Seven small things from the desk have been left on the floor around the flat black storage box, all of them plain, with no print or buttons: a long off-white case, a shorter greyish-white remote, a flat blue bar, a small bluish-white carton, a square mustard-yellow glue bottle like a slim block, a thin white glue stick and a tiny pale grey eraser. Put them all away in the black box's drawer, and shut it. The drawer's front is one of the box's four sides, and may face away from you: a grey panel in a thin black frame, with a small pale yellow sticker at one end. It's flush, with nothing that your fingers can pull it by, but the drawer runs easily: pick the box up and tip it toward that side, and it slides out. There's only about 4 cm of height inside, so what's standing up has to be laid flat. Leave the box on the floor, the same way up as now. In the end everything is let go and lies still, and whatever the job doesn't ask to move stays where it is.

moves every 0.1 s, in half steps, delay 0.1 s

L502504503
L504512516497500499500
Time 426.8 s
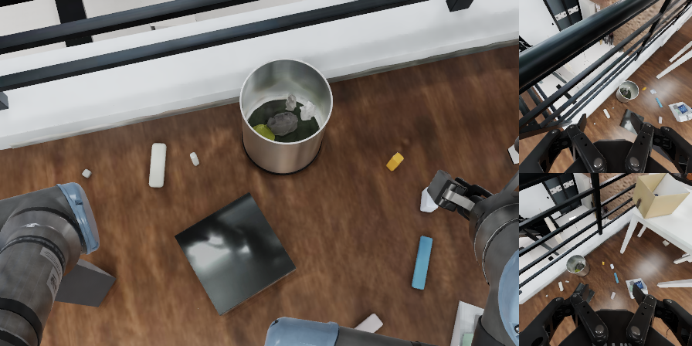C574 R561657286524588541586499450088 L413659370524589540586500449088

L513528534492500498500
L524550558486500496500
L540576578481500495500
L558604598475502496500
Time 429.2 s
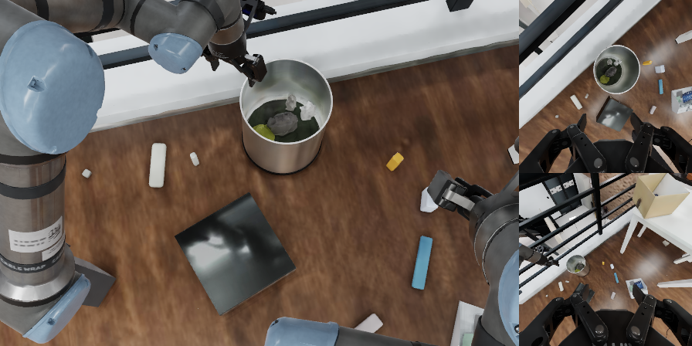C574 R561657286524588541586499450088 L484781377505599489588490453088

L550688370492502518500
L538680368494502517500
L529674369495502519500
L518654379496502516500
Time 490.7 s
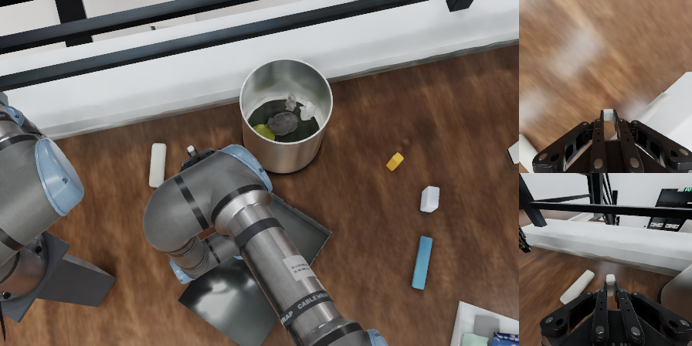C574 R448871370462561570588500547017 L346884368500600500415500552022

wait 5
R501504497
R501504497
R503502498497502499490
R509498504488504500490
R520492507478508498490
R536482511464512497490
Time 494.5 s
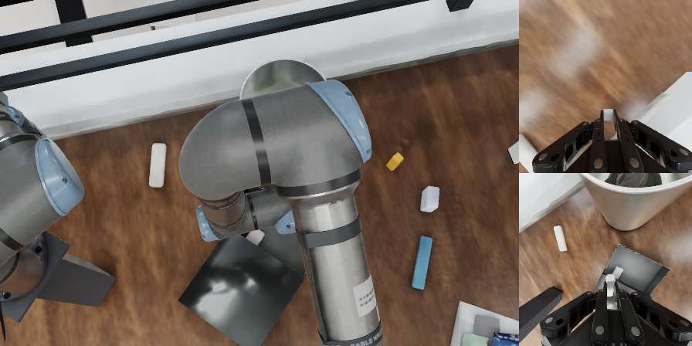C574 R492840330482598491597516482017 L346884368500600500415500552022

R610636435441538501490
R624650415431544505490
R627650400428548507490
R618638396429548508490
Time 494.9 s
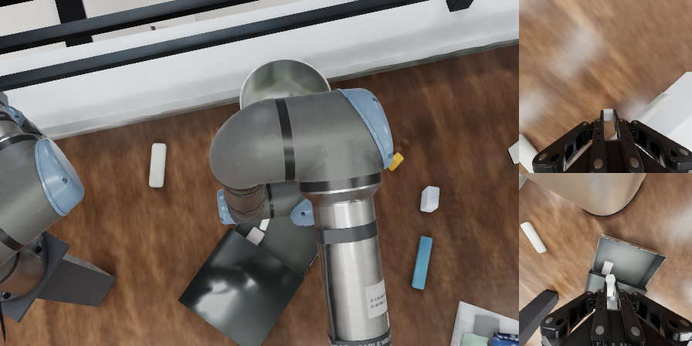C574 R506857322478593470592510463017 L346884368500600500415500552022

R599614400436544509490
R574586419451536507490
R548556443466524505490
R528532464481514504490
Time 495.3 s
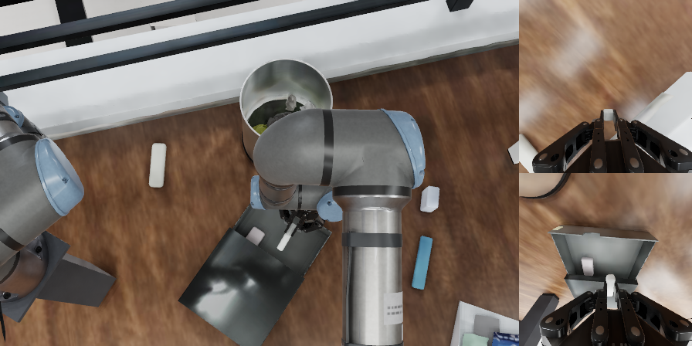C574 R516869312469583454585502447017 L346884368500600500415500552022

R513518479490508503490
R506510487496504500490
R502506492
R501504495
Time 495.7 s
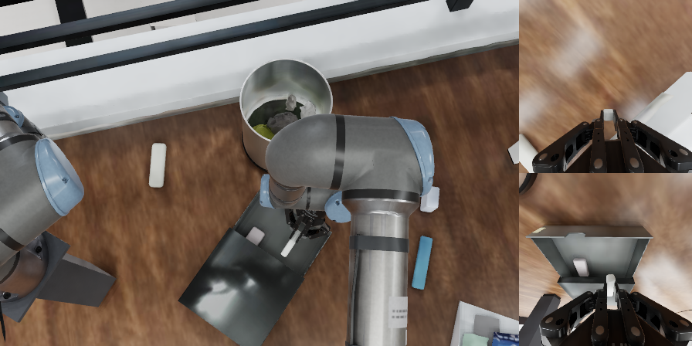C574 R519872309466580451582500443017 L346884368500600500415500552022

R500504496
hold
hold
hold
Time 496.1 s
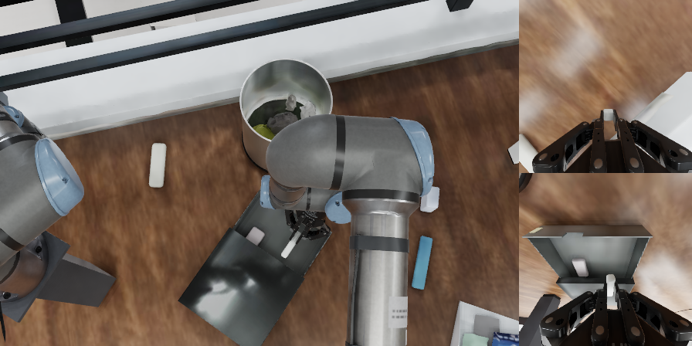C574 R519872308466580451582500443017 L346884368500600500415500552022

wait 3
R499508503
R499518503
R501528502
R500534500
R500538500
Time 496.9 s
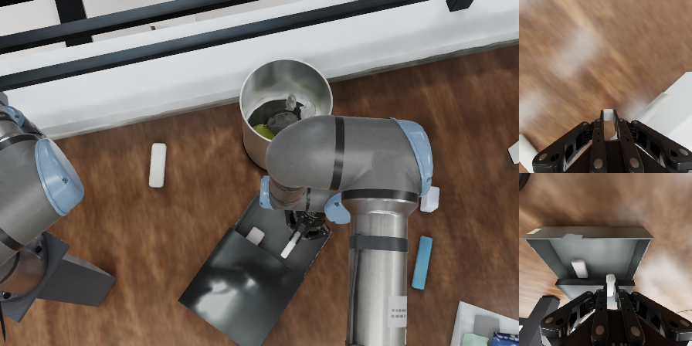C574 R519874309466580451582500443017 L346884368500600500415500552022

R500538500
R500540500
R500540500
R500540500
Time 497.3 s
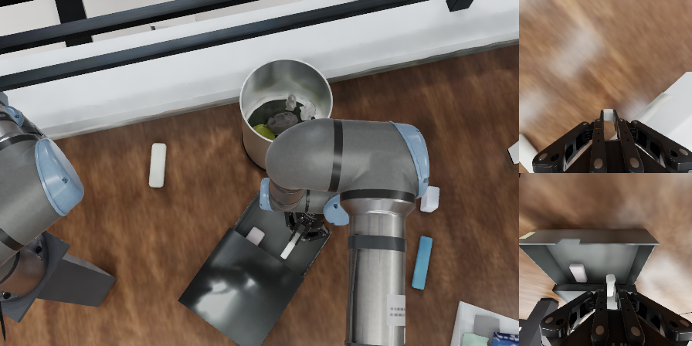C574 R519878309466580451582500443017 L346884368500600500415500552022

R500540500
R500540500
R500540500
R500540500
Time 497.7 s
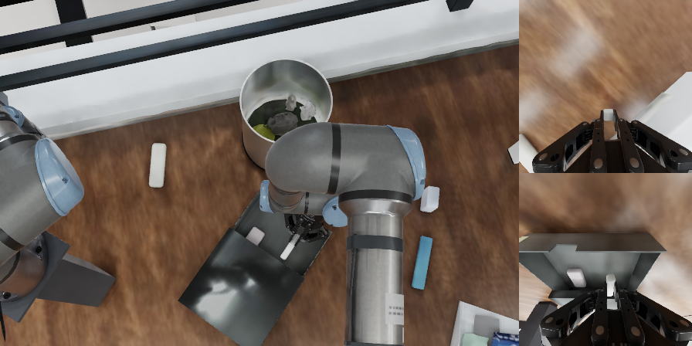C574 R519883309466580451582500443017 L346884368500600500415500552022

R500540500
R500540500
R499542498
R497540495
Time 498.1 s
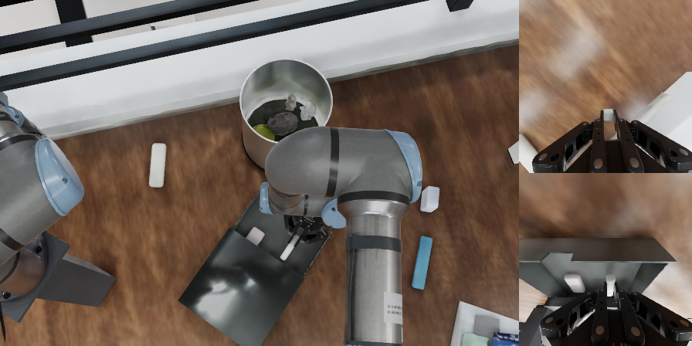C574 R519888309466580451582500443017 L346884368500600500415500552022

R495538491
R490530483
R485524478
R482514473
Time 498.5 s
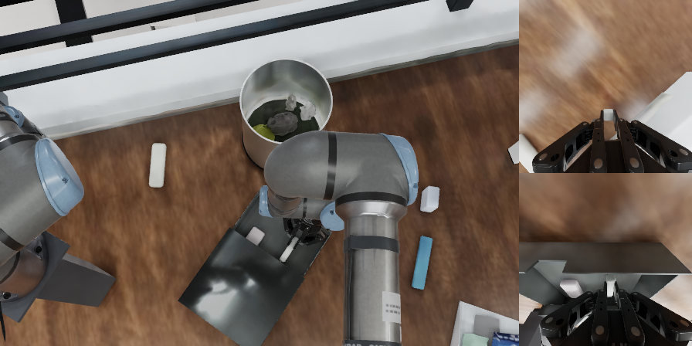C574 R518893308466580451582500443017 L346884368500600500415500552022

R478508469
R478504466
R476502465
R477502465
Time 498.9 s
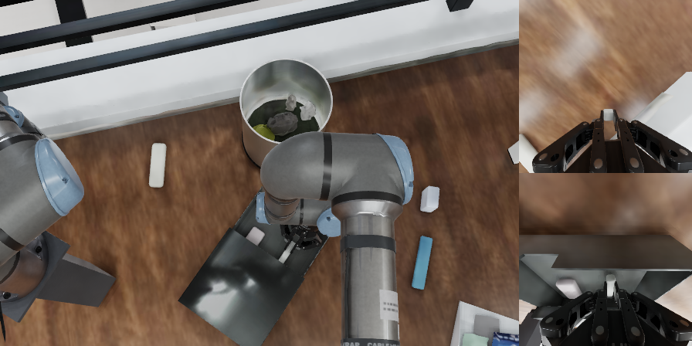C574 R516894305466580451582500443017 L346884368500600500415500552022

R477502465
R478504466
R480506470
R485508478
